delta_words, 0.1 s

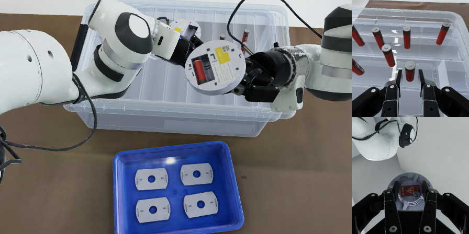R 65 456 335, -77 -44 -46, 57 -12 -82, 45. L 101 707 556, 82 57 -1, -1 -1 -100, 28. Camera 910, -1 87 50, 100 1 0

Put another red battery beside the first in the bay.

R right 0 tipaway 0 close 40 L left 1 down 1 tipleft 1 open 1
